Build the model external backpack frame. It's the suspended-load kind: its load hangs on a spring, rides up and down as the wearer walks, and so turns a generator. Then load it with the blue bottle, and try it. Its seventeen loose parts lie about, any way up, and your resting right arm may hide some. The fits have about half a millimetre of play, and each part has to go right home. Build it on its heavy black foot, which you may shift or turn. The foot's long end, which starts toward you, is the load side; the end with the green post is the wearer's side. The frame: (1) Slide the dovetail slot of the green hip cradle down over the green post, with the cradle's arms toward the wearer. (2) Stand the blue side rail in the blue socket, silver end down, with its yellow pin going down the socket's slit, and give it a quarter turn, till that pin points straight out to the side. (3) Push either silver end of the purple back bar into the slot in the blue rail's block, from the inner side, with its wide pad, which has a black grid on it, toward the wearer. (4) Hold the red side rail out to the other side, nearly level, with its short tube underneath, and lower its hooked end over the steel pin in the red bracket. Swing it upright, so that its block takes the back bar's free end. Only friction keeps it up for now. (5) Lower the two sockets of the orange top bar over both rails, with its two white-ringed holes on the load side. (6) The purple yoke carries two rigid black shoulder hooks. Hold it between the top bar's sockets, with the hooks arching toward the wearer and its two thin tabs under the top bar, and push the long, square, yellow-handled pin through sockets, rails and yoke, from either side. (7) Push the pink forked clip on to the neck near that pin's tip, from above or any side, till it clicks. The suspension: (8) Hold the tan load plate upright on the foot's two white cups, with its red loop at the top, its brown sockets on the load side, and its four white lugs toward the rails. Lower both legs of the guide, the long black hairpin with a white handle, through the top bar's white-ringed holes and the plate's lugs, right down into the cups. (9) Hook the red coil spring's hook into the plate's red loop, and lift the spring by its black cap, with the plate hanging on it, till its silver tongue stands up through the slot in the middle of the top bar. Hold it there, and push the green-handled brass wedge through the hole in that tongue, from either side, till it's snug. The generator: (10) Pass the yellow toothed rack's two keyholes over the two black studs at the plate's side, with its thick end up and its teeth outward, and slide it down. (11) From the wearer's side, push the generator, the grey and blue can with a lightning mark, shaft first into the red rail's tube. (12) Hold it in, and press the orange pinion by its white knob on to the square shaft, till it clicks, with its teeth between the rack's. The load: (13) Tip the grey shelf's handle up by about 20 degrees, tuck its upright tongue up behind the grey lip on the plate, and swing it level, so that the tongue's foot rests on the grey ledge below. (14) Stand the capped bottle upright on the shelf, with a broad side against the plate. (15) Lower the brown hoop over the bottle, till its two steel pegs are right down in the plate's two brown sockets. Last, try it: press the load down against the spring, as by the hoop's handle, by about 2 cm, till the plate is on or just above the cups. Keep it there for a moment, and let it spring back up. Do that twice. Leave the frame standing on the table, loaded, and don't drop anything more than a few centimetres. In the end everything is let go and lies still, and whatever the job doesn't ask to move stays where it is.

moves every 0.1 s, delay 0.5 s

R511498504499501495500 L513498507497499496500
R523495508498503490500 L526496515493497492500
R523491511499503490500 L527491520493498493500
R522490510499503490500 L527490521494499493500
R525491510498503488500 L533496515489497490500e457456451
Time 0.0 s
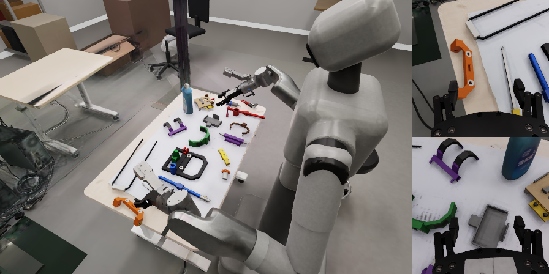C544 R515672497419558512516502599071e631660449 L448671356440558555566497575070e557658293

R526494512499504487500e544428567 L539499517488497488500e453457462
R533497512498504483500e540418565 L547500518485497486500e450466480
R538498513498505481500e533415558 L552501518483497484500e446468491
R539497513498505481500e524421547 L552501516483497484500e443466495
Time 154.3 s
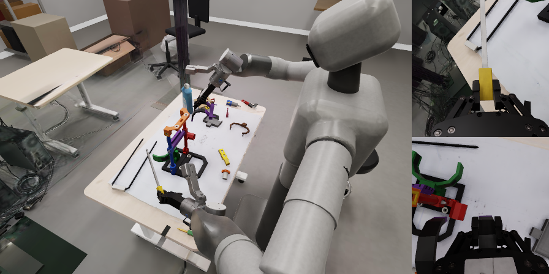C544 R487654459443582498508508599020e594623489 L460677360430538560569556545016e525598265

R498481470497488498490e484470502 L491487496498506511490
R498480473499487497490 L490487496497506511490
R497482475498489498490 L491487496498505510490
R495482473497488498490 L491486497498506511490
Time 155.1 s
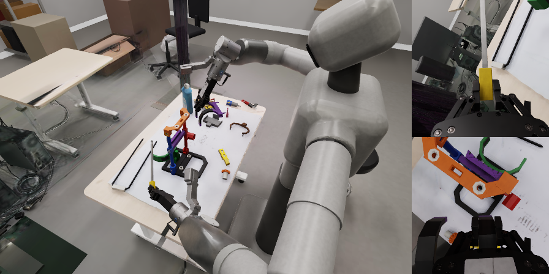C544 R489640434455585473474516595020e583605491 L454667359433522571556578528016e528597263

R489485480497483496490 L489482498497508515490
R488488484497482496490e475470475 L490483501497509515490
R486494489497482496490e473474472 L490484501497510515490
R485498491497481495490e471476467 L491485501497509515490
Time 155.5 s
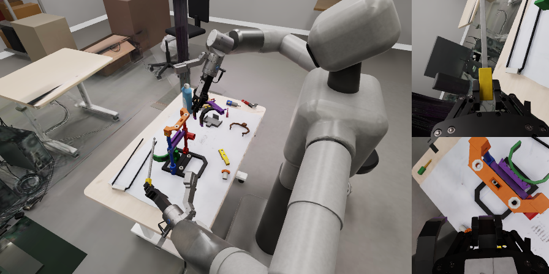C544 R488634423464585461458522588020e577590489 L451662358437515576546587520016e528597263

R490501496499487496490e479481474 L493491500498505509490
R495502500501494498490e490486485 L495492502498505508490
R498501501 L496491503498507510490
L494490502499506510490
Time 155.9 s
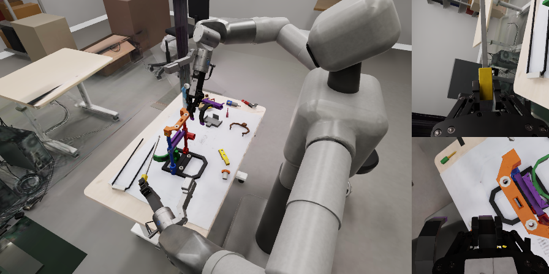C544 R484629416479584449440530574020e570578482 L448656358446507584529595511016e527597264

L495493502499504508490e497505503
Re501490496 L496494503499504507490e498505502
Re501487495 L497495503499504506490
R499501502 L497495503498504506490
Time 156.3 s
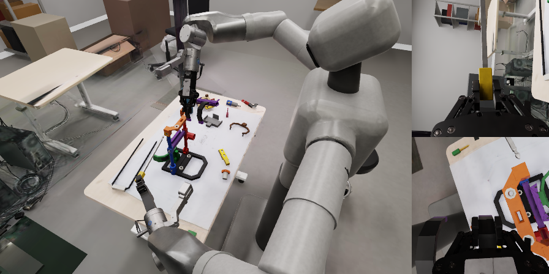C544 R481629415489583445431534565020e563571474 L446653359454503589514599505016e524597266

L497495503499504505490
L497496501500502503490
L499498501
hold
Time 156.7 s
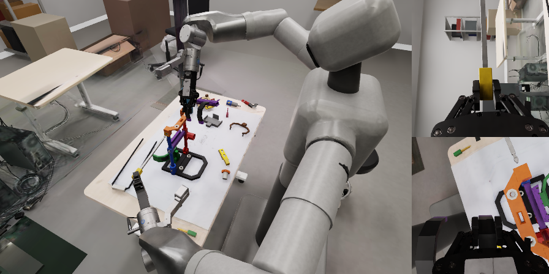C544 R482628414490583445431534564020e564569473 L444650360460499592503600502016e522598267

hold
hold
hold
hold
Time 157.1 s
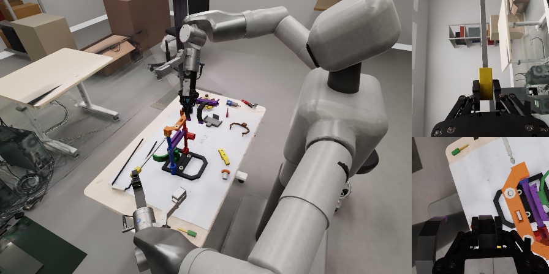C544 R481629415489583446431533565020e564568473 L443649360463499593498600500016e521599269

hold
hold
L501499502
L502499505501501500490
L501500504
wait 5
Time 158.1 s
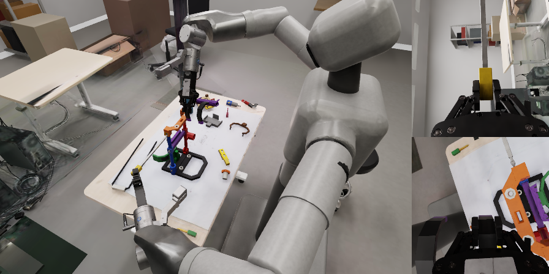C544 R481629414489583446431533564020e564568473 L444648362464498593497600501016e520599269

hold
hold
L501500499
L502500499
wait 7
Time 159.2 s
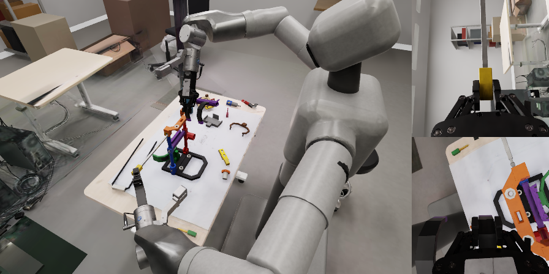C544 R481629414489583446431533564020e564568473 L444648362464498593497600501016e520599269

L498500500499499500490
L497500501499497499490
L497499501
L499498501
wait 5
